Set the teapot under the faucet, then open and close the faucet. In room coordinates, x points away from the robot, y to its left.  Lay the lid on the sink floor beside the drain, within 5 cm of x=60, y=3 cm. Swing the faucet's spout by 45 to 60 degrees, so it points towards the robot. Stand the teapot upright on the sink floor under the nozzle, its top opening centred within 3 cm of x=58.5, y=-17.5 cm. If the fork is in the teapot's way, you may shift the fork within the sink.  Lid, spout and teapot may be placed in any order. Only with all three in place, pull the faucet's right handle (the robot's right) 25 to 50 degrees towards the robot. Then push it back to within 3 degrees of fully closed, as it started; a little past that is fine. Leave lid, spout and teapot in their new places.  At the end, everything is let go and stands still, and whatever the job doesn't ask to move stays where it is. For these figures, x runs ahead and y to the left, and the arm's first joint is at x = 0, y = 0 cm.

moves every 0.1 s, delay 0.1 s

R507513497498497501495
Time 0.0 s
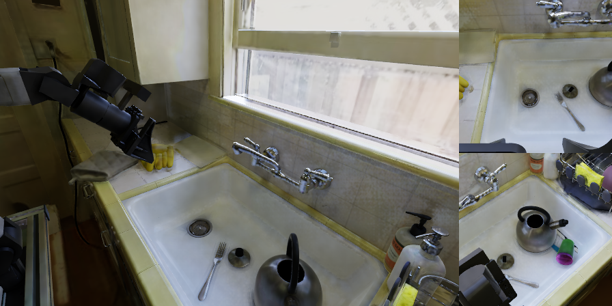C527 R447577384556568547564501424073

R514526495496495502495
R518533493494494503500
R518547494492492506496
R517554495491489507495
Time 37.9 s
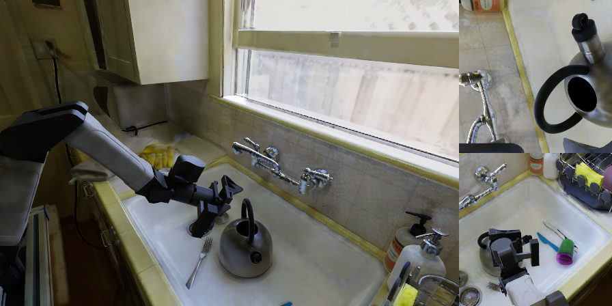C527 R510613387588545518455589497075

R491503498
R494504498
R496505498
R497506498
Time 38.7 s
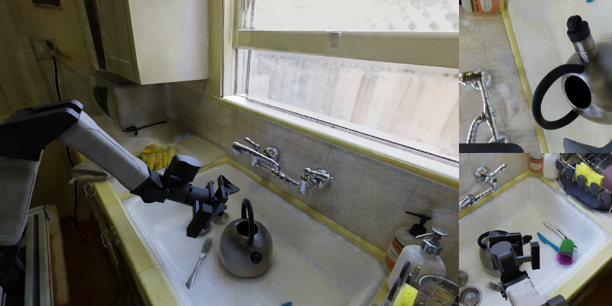C527 R508614387588545517455589497075

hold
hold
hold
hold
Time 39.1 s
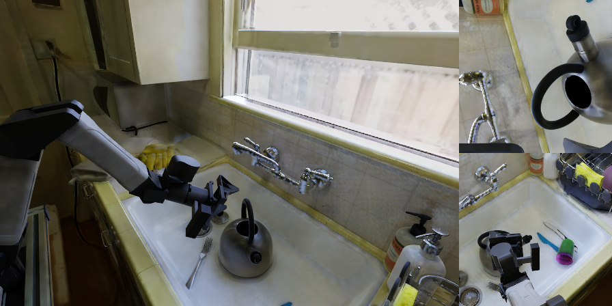C527 R508613387588544517456590498075

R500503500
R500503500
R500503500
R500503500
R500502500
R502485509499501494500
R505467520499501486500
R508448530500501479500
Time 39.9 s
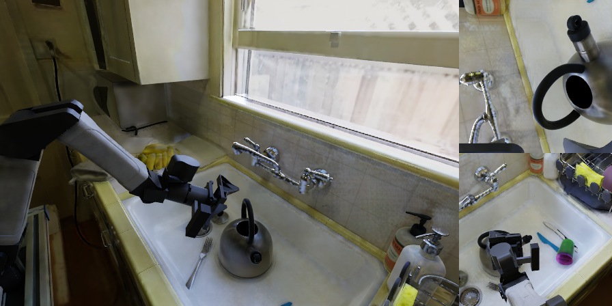C527 R507613388589543516457590498075

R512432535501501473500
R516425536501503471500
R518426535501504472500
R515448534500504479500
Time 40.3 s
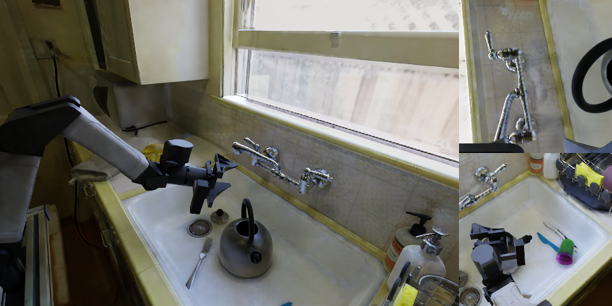C527 R509596400596522518478598498075

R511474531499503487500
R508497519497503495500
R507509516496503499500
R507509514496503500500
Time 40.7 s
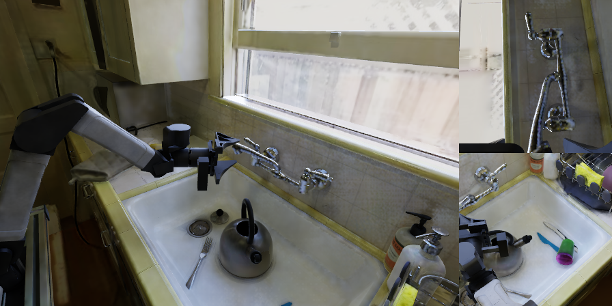C527 R511584410598506517494600501075

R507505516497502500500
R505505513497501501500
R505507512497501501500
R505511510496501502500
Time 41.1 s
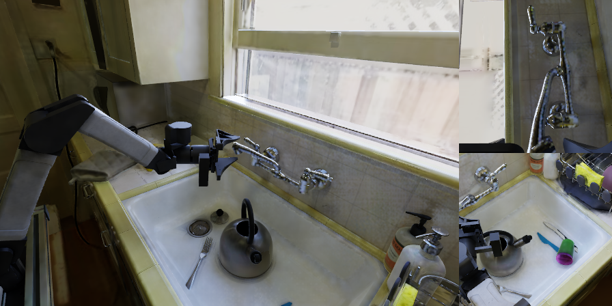C527 R512583414599504516495600501075

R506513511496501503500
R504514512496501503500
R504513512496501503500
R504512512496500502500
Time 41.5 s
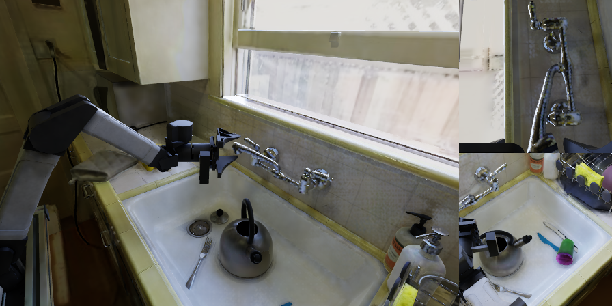C527 R512583417599504515496600501075

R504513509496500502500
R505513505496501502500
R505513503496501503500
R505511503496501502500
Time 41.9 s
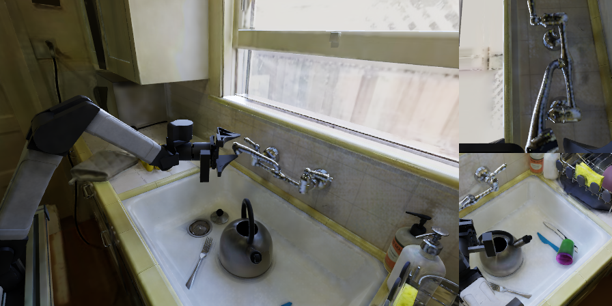C527 R512583419599504515496600501075

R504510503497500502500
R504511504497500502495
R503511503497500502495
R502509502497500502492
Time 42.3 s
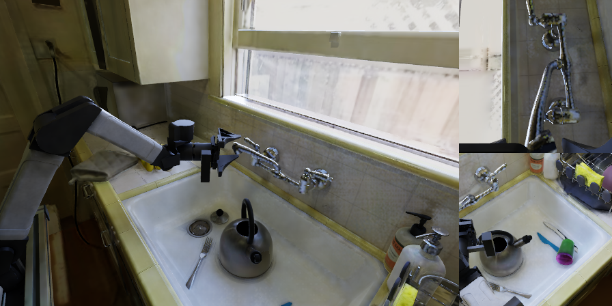C527 R513584419599505515495600500069

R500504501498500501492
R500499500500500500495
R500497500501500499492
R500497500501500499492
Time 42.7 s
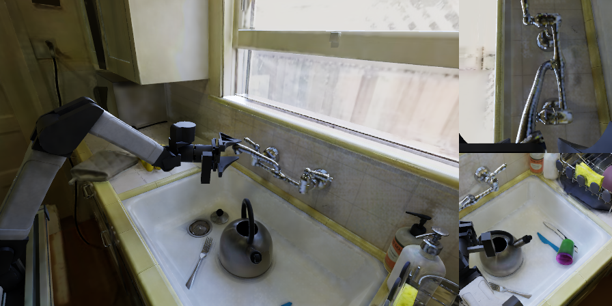C527 R513587420599508514493600497060

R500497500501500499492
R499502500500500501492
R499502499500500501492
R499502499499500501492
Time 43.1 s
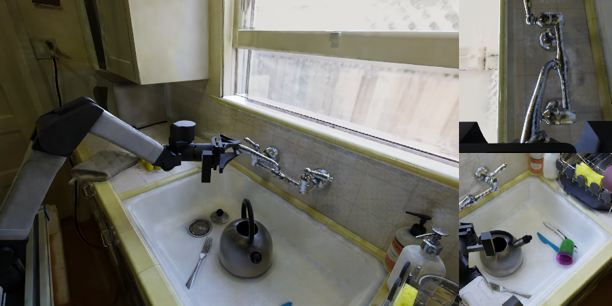C527 R513585420599506515494600498039

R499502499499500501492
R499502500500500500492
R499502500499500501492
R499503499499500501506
